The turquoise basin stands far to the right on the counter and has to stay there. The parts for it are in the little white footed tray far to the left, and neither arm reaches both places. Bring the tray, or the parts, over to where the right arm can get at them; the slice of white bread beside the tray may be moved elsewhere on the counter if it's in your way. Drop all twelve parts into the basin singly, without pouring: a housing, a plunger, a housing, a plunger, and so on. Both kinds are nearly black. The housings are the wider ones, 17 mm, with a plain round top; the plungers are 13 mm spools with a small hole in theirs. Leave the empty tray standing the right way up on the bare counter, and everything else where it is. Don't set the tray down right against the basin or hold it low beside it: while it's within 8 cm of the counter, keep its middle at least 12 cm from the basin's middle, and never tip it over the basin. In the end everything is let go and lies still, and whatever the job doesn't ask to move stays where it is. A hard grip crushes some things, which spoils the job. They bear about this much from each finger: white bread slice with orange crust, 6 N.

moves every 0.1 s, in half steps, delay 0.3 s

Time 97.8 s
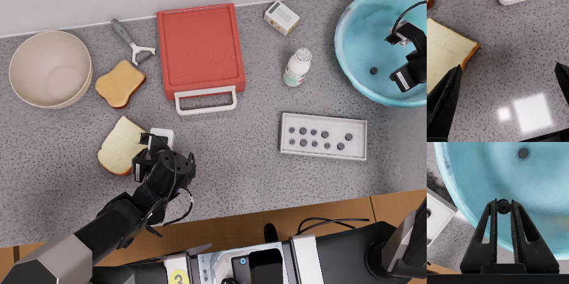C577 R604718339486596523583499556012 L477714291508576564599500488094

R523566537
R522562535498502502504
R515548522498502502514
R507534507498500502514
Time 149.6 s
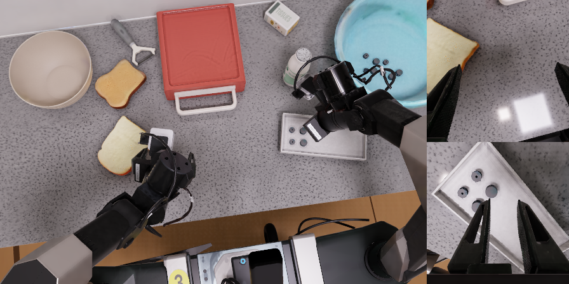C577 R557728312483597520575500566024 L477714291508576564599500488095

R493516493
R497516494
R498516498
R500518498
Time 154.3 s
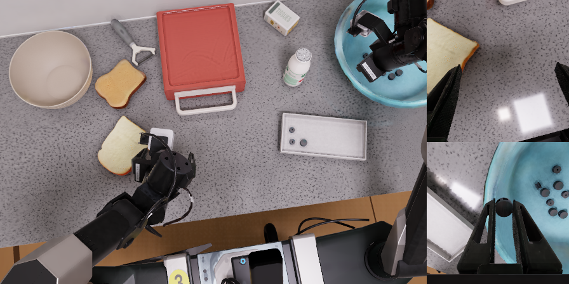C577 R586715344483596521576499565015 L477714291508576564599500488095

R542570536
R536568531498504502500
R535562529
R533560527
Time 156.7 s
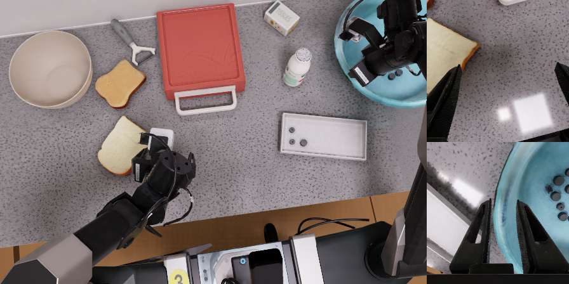C577 R579718338483597517574501567023 L477714291508576564599500488095

R440506448502492500500
R440510448502492502500
R442512448502494502500
R442514450502494500500
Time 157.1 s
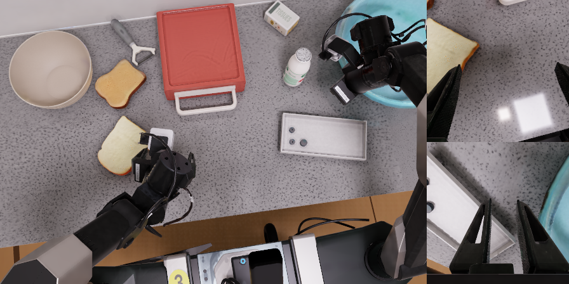C577 R568720329483597518573500568023 L477714291508576564599500488095

R440514448500492500500
R442516448500492500500
R451520457500492500500
R460520464500494502500
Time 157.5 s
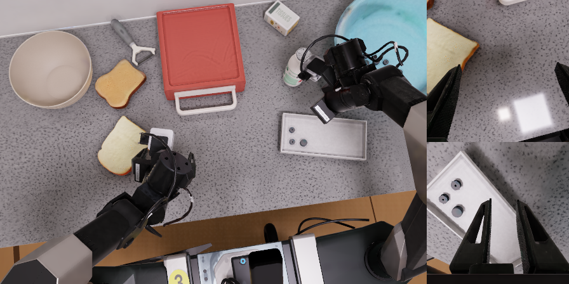C577 R558724319483597517572500570023 L477714291508576564599500488095

R469520472
R480514481
R489514490
R495518495
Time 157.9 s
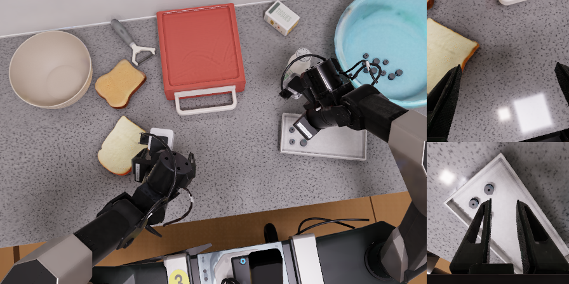C577 R550728313482597517570501571023 L477714291508576564599500488095

R497520496
R499518496
R498518498
R498518498
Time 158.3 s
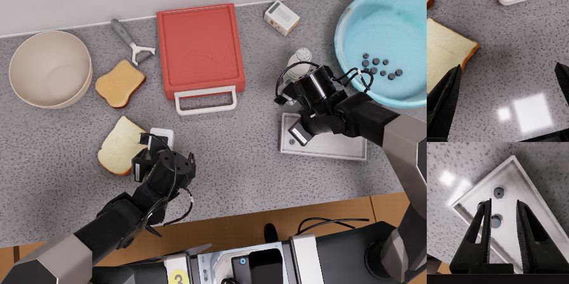C577 R549730312481597518570500572023 L477714291508576564599500488095

R499518496
R499514496
R498508498
R498504500
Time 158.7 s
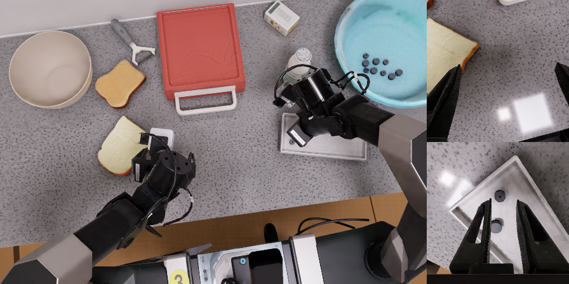C577 R549733312481597518570500572023 L477714291508576564599500488095

hold
hold
hold
R498518498
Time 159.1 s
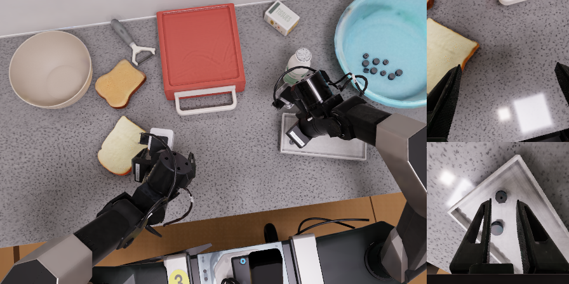C577 R549734311481597517570501572023 L477714291508576564599500488095

R496534497
R499538494
R501532496
R502520498
R502512498
R502506498500498498485
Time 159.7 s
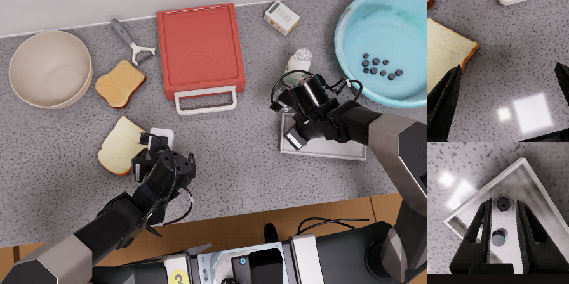C577 R548740311481597518570500572023 L477714291508576564599500488095

R500502498500498498485
R500500500500500500493
hold
hold
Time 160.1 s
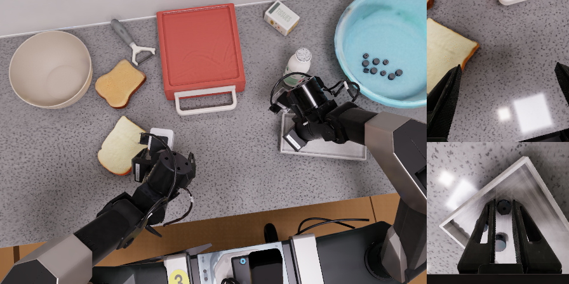C577 R548741311482597518570500572012 L477714291508576564599500488095

hold
R500452500500500500504
R500402500
R495416505
R493456509507500505500
R500490498
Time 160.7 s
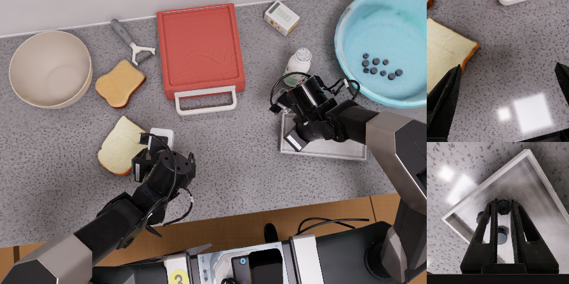C577 R549735310484598514569501572012 L477714291508576564599500488095

hold
hold
hold
hold
